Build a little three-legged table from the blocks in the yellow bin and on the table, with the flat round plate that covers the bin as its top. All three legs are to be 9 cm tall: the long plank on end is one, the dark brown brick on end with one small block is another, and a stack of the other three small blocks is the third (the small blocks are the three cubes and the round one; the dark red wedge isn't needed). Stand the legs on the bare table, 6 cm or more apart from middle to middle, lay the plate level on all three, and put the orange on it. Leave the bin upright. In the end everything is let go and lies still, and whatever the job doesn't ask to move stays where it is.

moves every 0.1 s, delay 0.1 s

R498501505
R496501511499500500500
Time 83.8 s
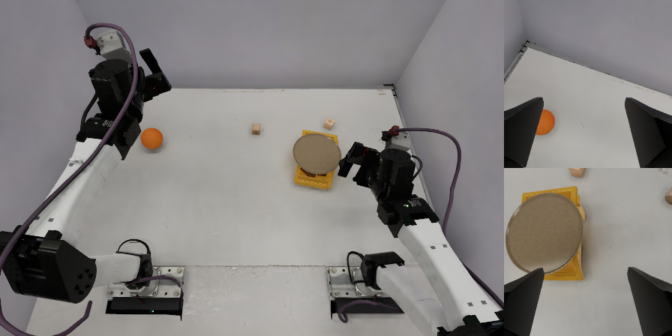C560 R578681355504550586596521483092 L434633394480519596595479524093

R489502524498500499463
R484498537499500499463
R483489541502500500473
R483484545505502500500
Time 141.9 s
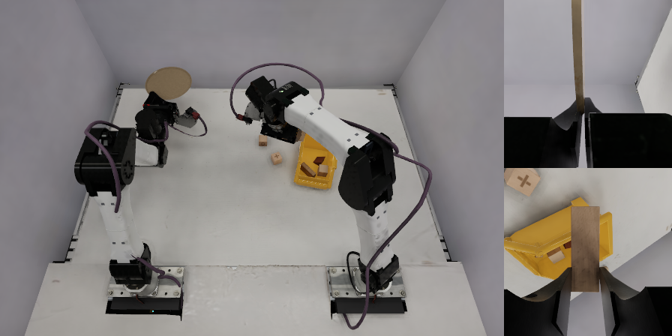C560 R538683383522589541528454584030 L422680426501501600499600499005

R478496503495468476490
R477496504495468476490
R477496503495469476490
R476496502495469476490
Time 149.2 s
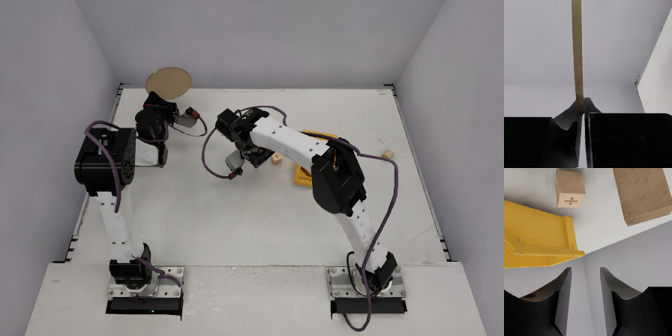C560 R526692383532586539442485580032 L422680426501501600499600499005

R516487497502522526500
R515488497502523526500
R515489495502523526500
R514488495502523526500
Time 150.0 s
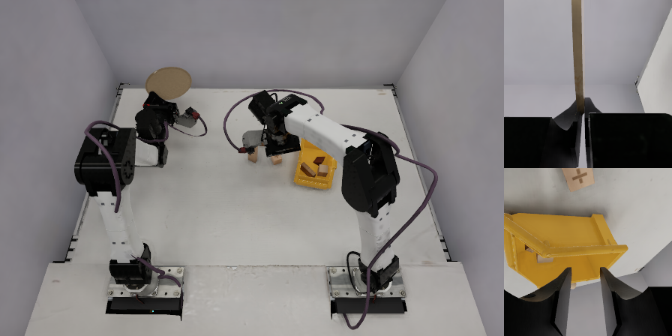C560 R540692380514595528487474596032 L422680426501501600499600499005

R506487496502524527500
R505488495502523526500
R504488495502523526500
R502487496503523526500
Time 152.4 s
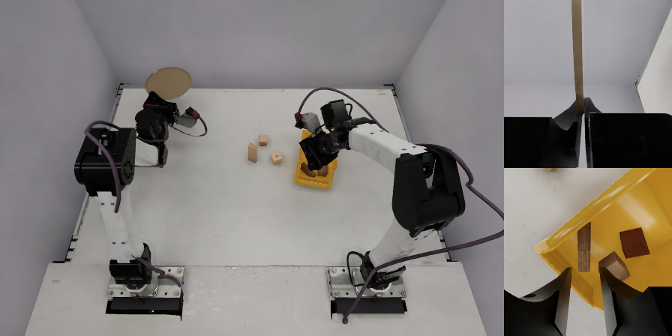C560 R554705369468590528575506566032 L422680426501501600499600499005

R492487508505501507500
R492486509505501507500
R492487509505501507500
R492487508505501507500
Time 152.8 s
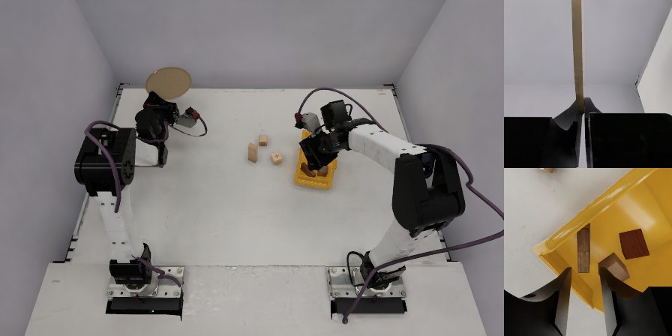C560 R554706369467590529575506566032 L422680426501501600499600499005

R493487507504500506500
R495489505503500504500
R497493504502500503500
R499497502
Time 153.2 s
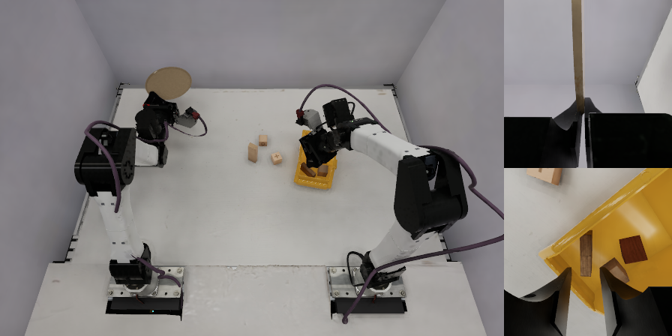C560 R552703370463587532575508565032 L422680426501501600499600499005

R500499502
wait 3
R501501504503501498500
R501503507505501497500
R501509506506502496500
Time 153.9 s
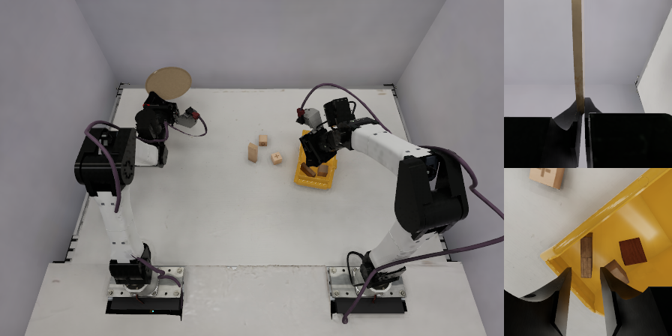C560 R552703371462586533575508565032 L422680426501501600499600499005

R501516503505503494500
R502521498503503494500
R499521497502502495500
R499516498501501496500
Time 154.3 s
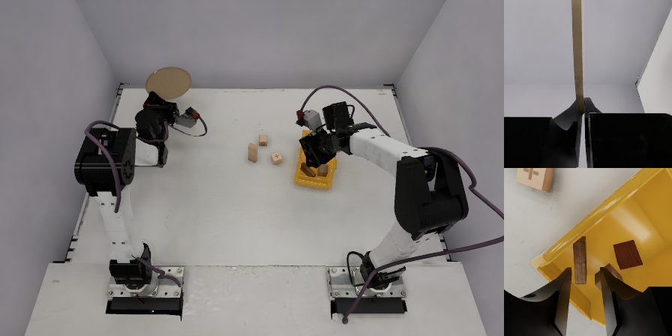C560 R552706372465586537577504564031 L422680426501501600499600499005

R500516499
R500516499
R500518496
R501521494497500497500
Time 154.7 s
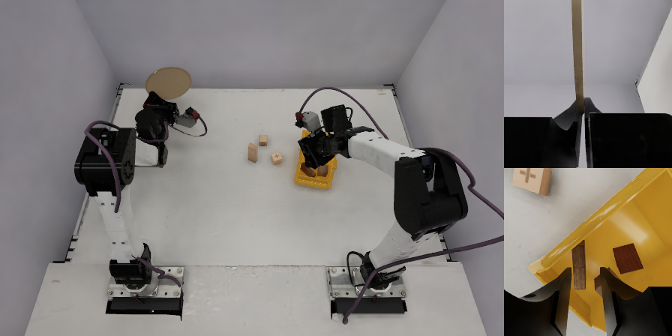C560 R552707373466585540577501563031 L422680426501501600499600499005

R500522494497500497500
R500522494497500497500
R501524492496500497500
R501524490495499497500
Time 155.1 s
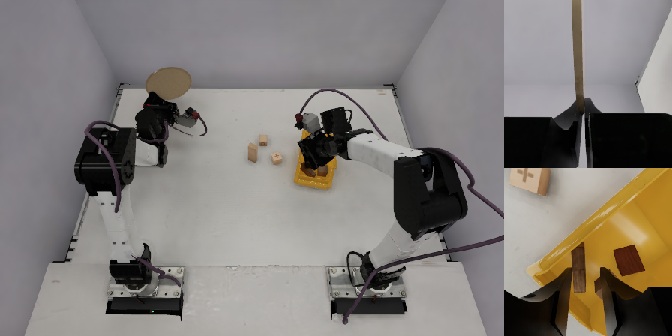C560 R552709373466585541578501563031 L422680426501501600499600499005

R501521491495499497500
R501519492495499497500
R501517493496499497500
R500516493496499497500
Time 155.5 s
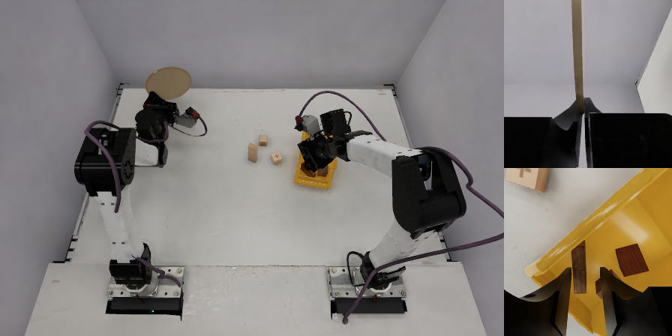C560 R552710372466585540578502563031 L422680426501501600499600499005

R501516493496499497500
R501516493496499497500
R501515493496499497500
R500510495498500497500
R500504498
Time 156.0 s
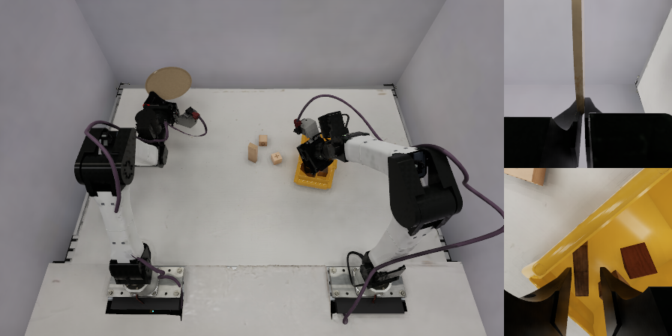C560 R552714370467587536577503563031 L422680426501501600499600499005

hold
R501498502
R501498501
hold
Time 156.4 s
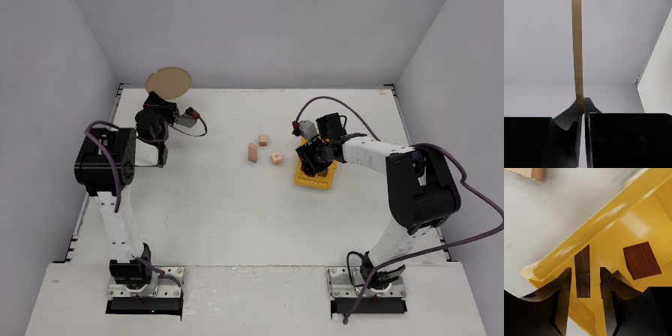C560 R552715370468588536577501563031 L422680426501501600499600499005

hold
hold
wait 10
R500498501500500501475
R500499501500500501475
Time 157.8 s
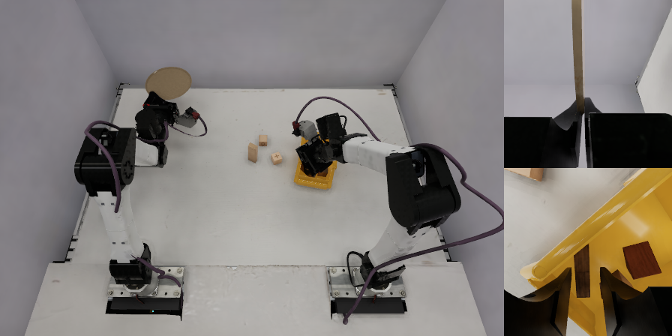C560 R552715370469588536577501563028 L422680426501501600499600499005

R500499501500500501482
R499499500500499501492
R499499500500499501492
R499499500500499501492
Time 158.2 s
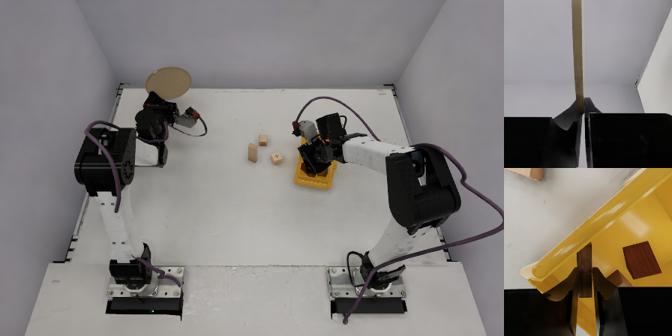C560 R552715370469588536577501563015 L422680426501501600499600499005

R500496497498499500490
R501493493497499499490
R502479494497499499490
R502465496
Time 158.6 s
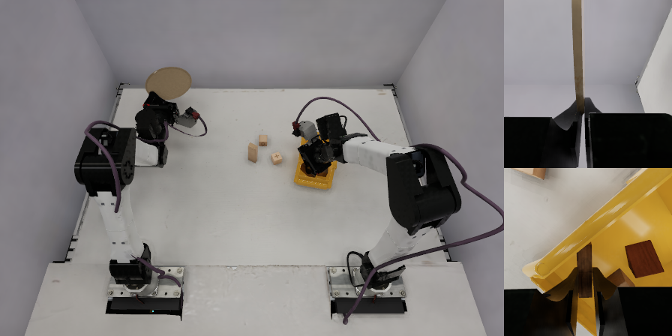C560 R553714368468588535577503563015 L422680426501501600499600499005

R500447499
R499436500
R492438492499497499490
R485446483498495499490
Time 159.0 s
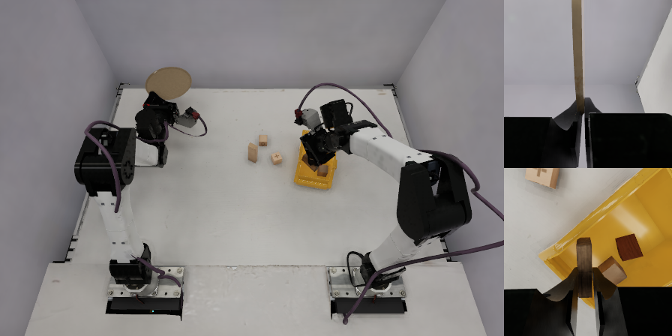C560 R552696371467586539577501564015 L422680426501501600499600499005

R476470472497491498490
R467489466497489498490
R471501470497491498490
R476513471497492498490
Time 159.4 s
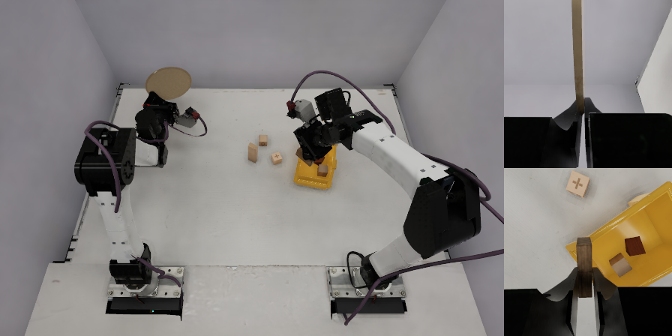C560 R541686364462585536569500572015 L422680426501501600499600499005

R481523471497493497490
R481527471497493497490
R477527472500492498490
R476526476502492499490
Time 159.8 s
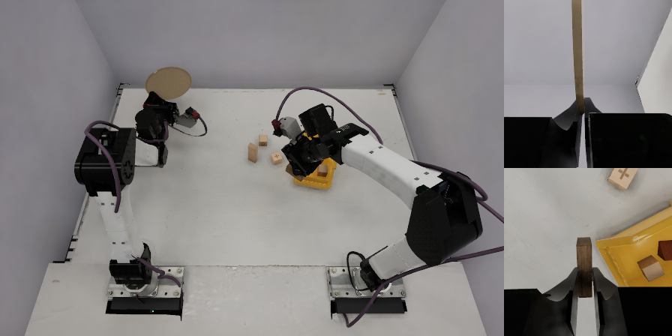C560 R536693355461588528563503578015 L422680426501501600499600499005

R478525479503493499490
R479525481504493499490
R481525484504494500490
R484523487504495500490
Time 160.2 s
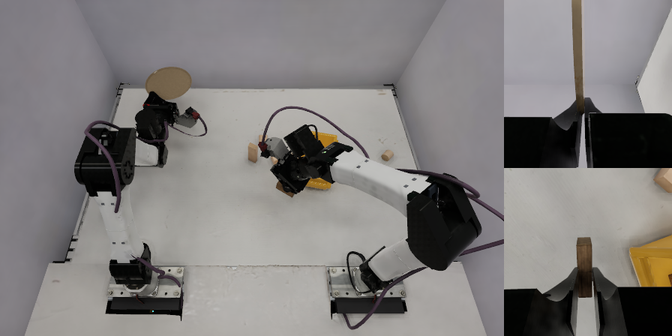C560 R530701345459588523554503584015 L422680426501501600499600499005

R489521494504498500490
R491519500504499500490
R494518503503500500490
R497519503
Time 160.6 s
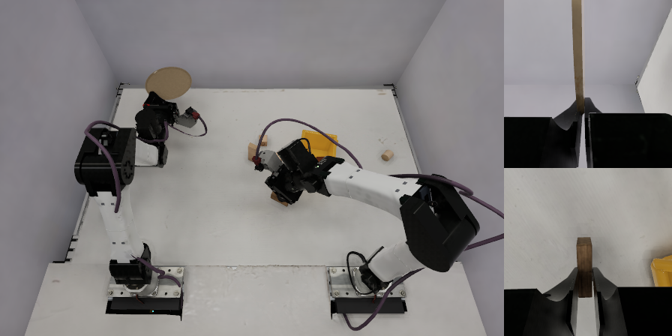C560 R526707341457587523550502587015 L422680426501501600499600499005

R498520503
R500521502
R500521501500501497490
R501518501500501497490
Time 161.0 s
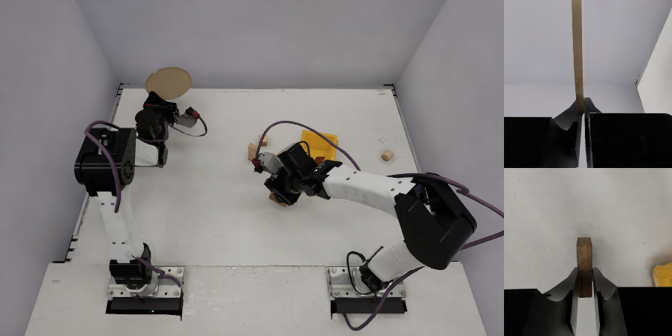C560 R525709341455586524550501587015 L422680426501501600499600499005

R501517501500501497490
R501517501499501497490
R501516501499501497490
R502515500499501497490
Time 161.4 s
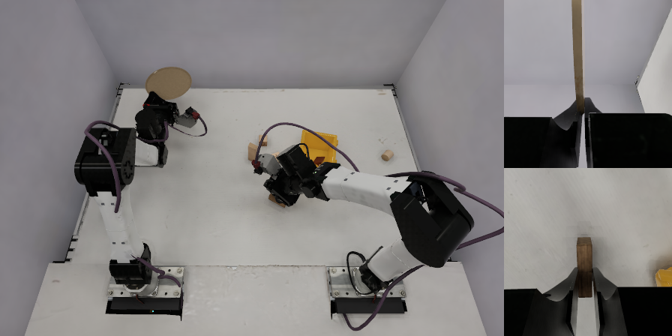C560 R525712342455586525550501587015 L422680426501501600499600499005

R503513500499501497490
R503512500499501496490
R503511500499501496490
R503511500499501496490
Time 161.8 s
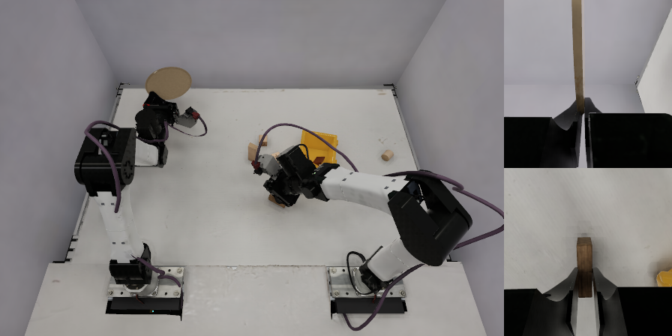C560 R525712342455586525550501587015 L422680426501501600499600499005

R502509500499501497490
R501505500
hold
hold
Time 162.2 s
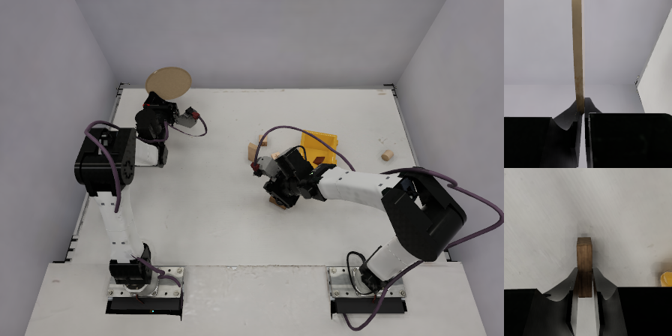C560 R526715341458587524551501586015 L422680426501501600499600499005

hold
hold
hold
R500500500500500500531
R500500500500500500531
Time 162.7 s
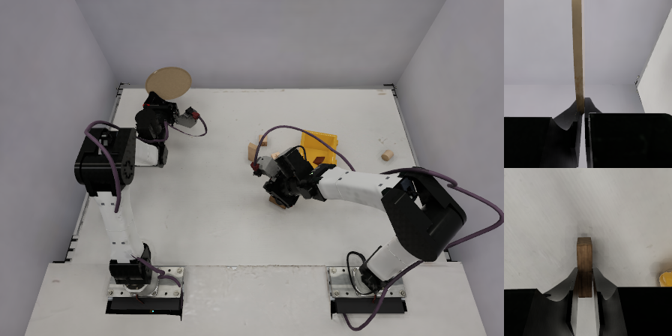C560 R526715342458587524551500586016 L422680426501501600499600499005

R500500499500500500527
hold
hold
hold
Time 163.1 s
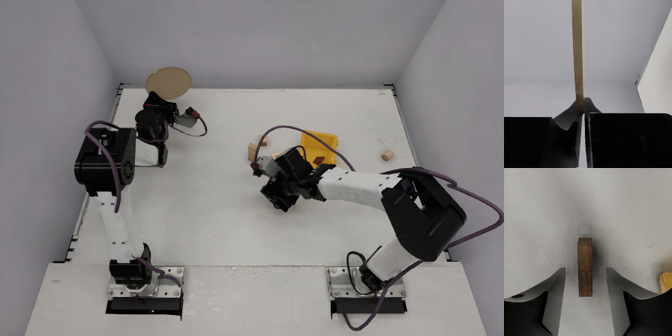C560 R526715342458587524551500586045 L422680426501501600499600499005

hold
R500497500499500498500
R500494500497500497500
R500488500494501491500
R500482501490501487500
R501484500487501482500
R506491494484501478500
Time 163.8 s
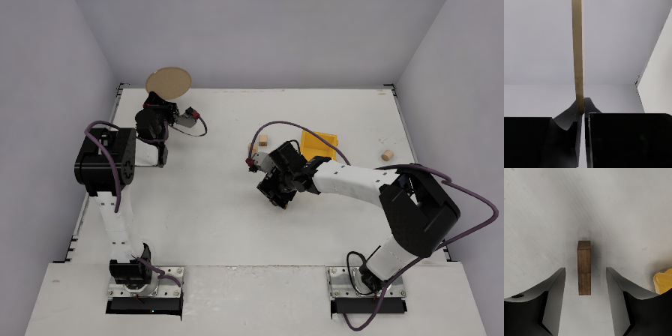C560 R523711344462590522551500586045 L422680426501501600499600499005

R513502488482501475500
R516508484481501473500
R517508485482501472500
R516506487483501472500
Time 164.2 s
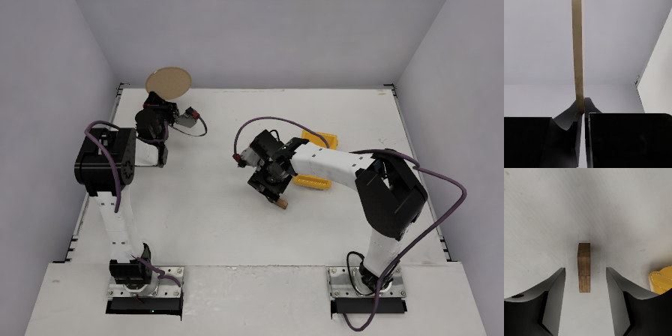C560 R522711344480598509551502586045 L422680426501501600499600499005

R515503489484500472500
R516501489484499472500
R517500489486499474500
R517498488487499475500
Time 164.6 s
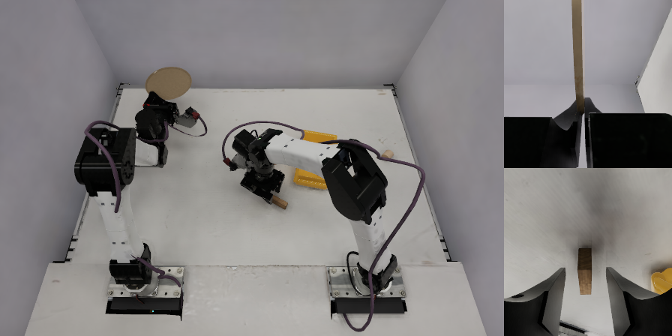C560 R520715345504600496551501586045 L422680426501501600499600499005

R518496487489499480500
R517494488492500485500
R517494489494500489500
R515494492495500492500
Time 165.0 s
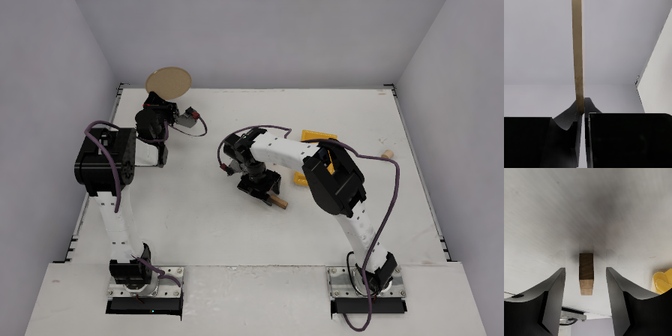C560 R521716344515598490551501586045 L422680426501501600499600499005

R512498494496500494500
R510501495496500495500
R510502495497500495500
R509504495497500495500
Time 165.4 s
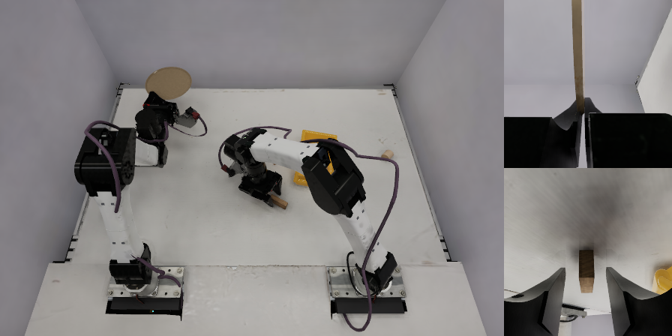C560 R522716343517598489551501586045 L422680426501501600499600499005

R509506495497500495500
R510505495497500495500
R510504494497500495500
R510501494497500495500
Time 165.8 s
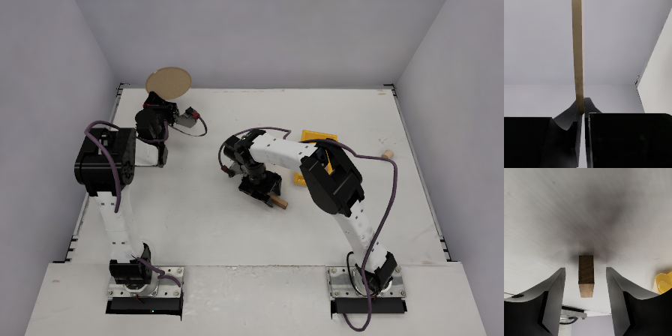C560 R522718343517598489551501586045 L422680426501501600499600499005

R510500494497500495500
R510500494497500495500
R510500494497500495500
R510499494497500495500
R509499494497500496500
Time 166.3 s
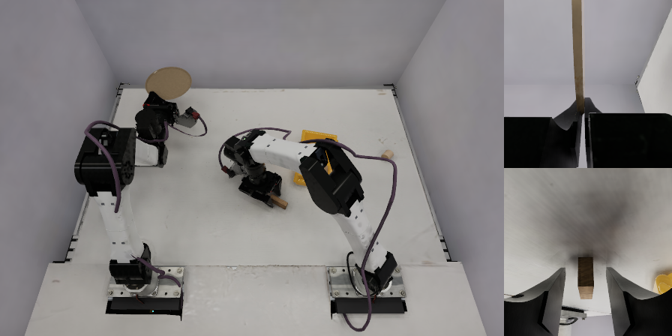C560 R523718343518598489551500586045 L422680426501501600499600499005

R508498495497500497500
R505498497
R503499499
hold
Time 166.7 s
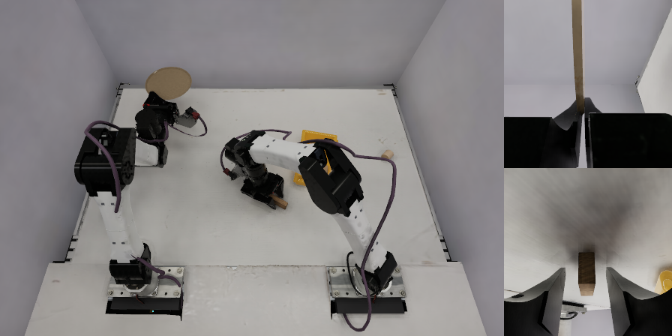C560 R525718342521597487551501586045 L422680426501501600499600499005

hold
hold
R499500501500500500461
R499500501500499500461
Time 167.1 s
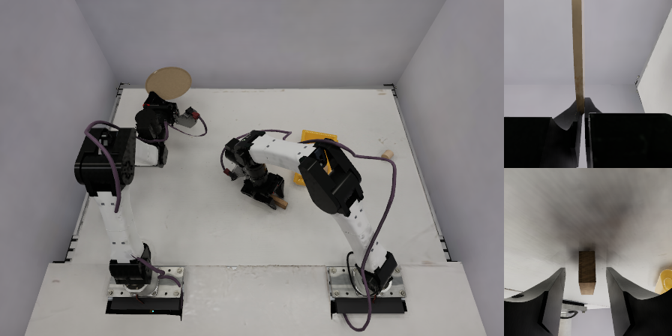C560 R525718342521597487551501586039 L422680426501501600499600499005

R498500501500499500473
R498500501500500501492
R498499501500500501492
R499499501500500501492
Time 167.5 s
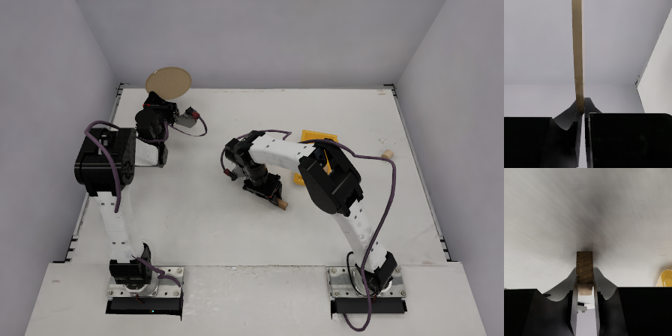C560 R525718342522597486551501586015 L422680426501501600499600499005

R498495501
R498491501
R496480504502501503490
R494470507503502506490
R489462514506504512490
R484455521509506518490
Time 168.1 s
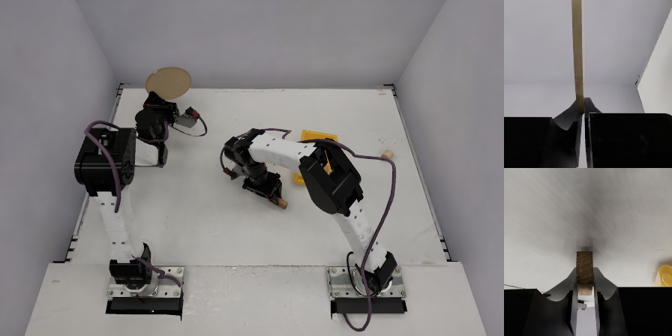C560 R524716342522597486551501586015 L422680426501501600499600499005

R480448529512508524490
R476444535514509528490
R473446539516509530490
R471449541516509531490
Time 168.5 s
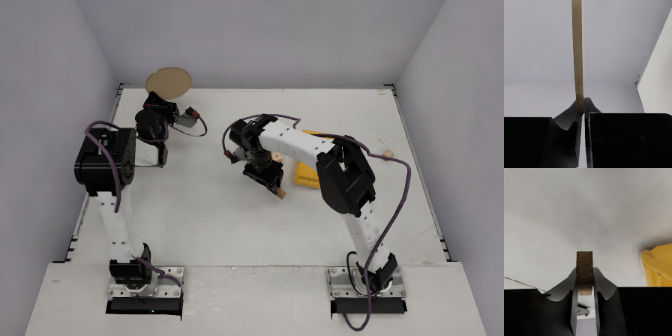C560 R522706348506600492556503582015 L422680426501501600499600499005

R471450542517508530490
R470449544518507531490
R470447546519506531490
R471445547520506532490
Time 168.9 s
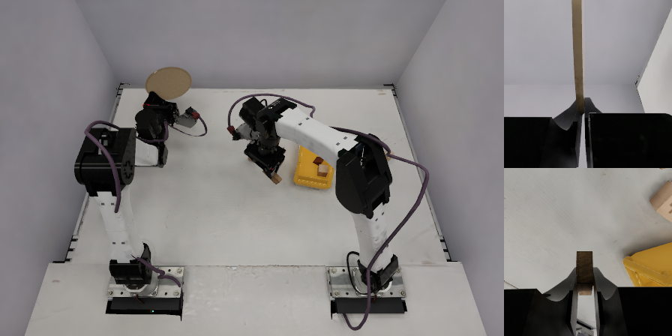C560 R518697358486599503562507578015 L422680426501501600499600499005

R472445549521505532490
R473445550522505532490
R475446549523504531490
R477448547524503531490
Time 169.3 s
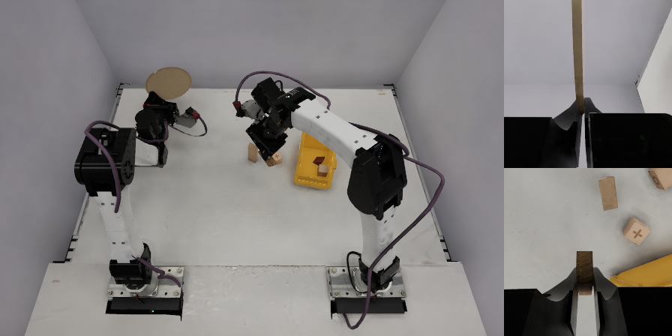C560 R514688371463591519565510576015 L422680426501501600499600499005

R480450546524502530490
R482449547525502530490
R484446548527501530490
R485444548528501529490
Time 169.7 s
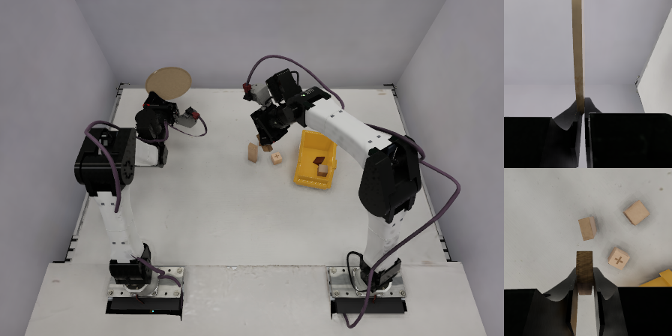C560 R513684380450581531566512575015 L422680426501501600499600499005

R487445546530500529490
R489446547532499529490
R493458545533498528490
R495466545535497528490
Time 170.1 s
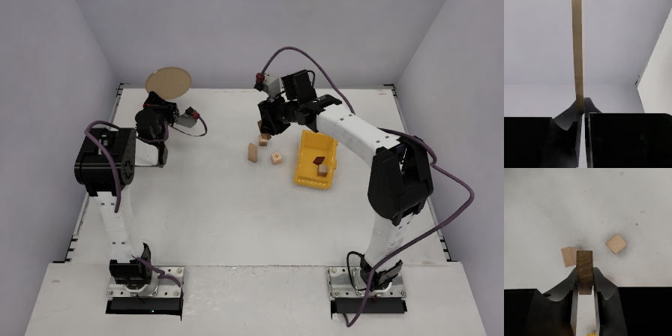C560 R513683390438565544566512575015 L422680426501501600499600499005

R496476541535497526490
R495481537535496524490
R491486530530496519490
R490494524524496515490
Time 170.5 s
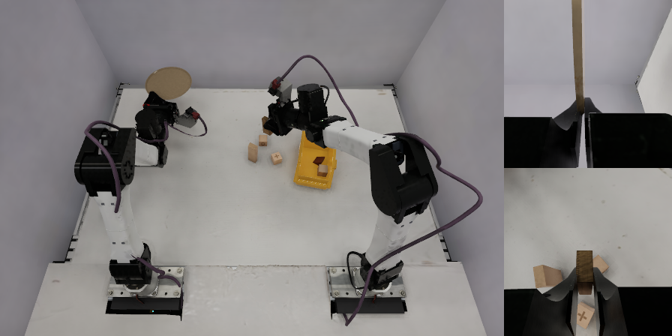C560 R515689398430545555564507576015 L422680426501501600499600499005

R490499516519497511490
R492497512516497510490
R494492510514498509490
R494490510513498508490
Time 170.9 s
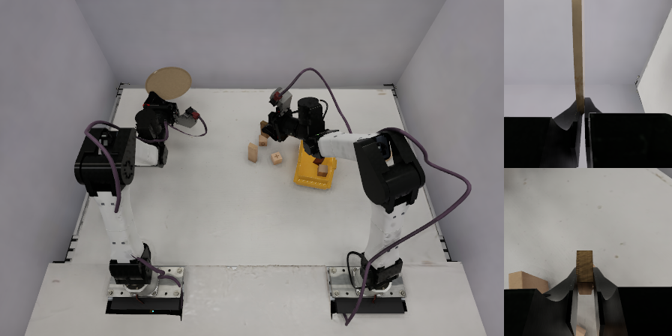C560 R514698401427537557563504578015 L422680426501501600499600499005

R495488509512499507490
R496488508511499507490
R497489506510499506490
R496489506509498506490
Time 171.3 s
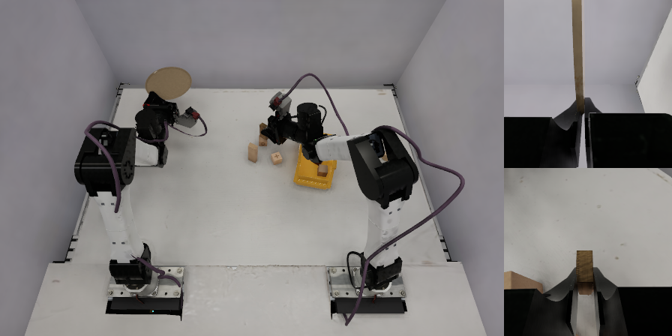C560 R514702401426534558563503578015 L422680426501501600499600499005

R497486506509498506490
R497486506509499506490
R497486506509499506490
R497488506508499506490
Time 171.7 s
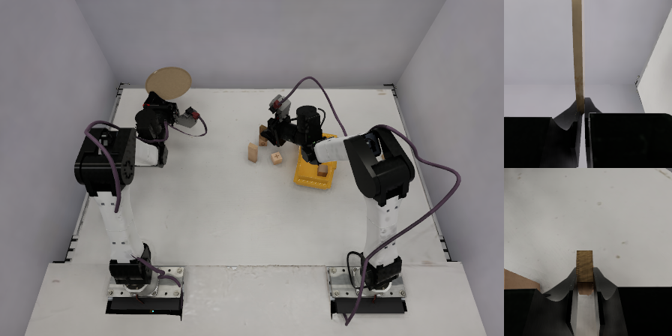C560 R514704402426534558563503578015 L422680426501501600499600499005

R497486505508499505490
R498484505508499505490
R498483504507499505490
R498483504507499505490
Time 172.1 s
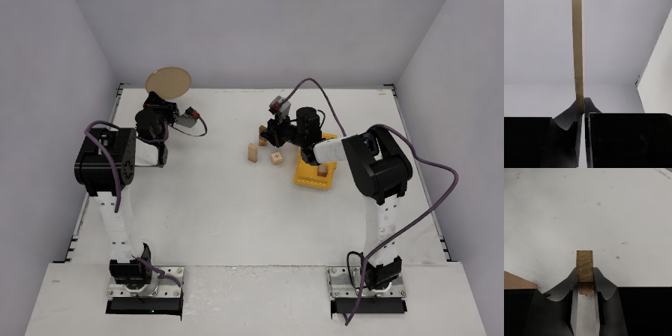C560 R513705402426533558563502578015 L422680426501501600499600499005

R498483504507499505490
R498483504507499505490
R498483504507499505490
R498484505506499504490
R498486505506499503490
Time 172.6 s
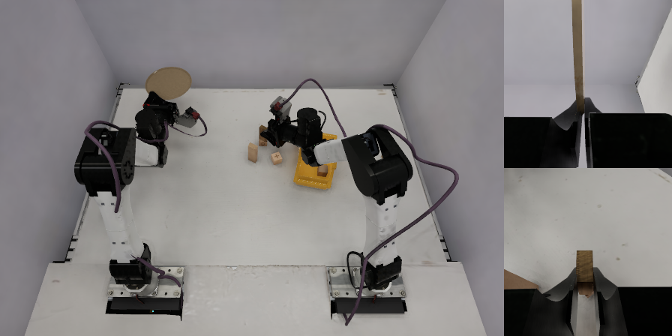C560 R513704402425530559562502578015 L422680426501501600499600499005

R498489503504499502490
R498492502
R499496501
R500498501
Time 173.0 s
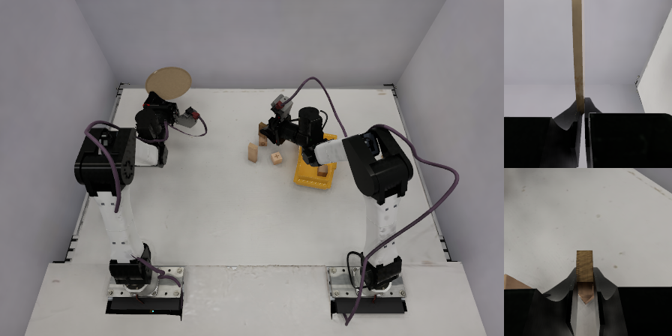C560 R513702403424526559561501579015 L422680426501501600499600499005

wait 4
R501500500
hold
R502503500
R503505500
R502507499
R501510499
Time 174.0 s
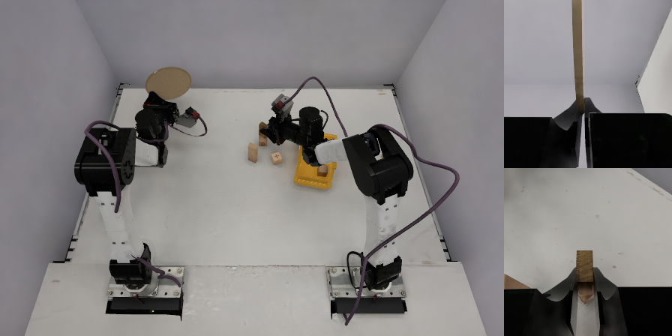C560 R513702403424526559562501579015 L422680426501501600499600499005

R500512498
R500515498
R500518497
R500520497
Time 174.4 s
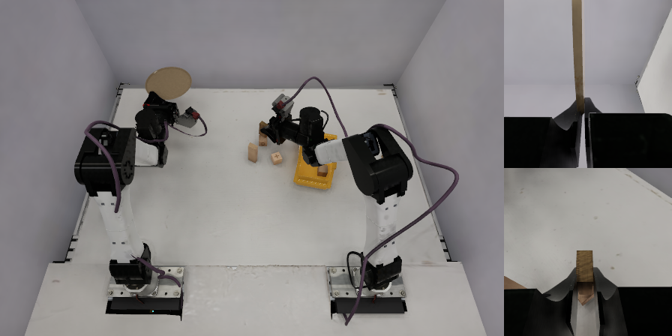C560 R513702404424525560562500579015 L422680426501501600499600499005

R501518497
R501516496
R501513496
R501512496
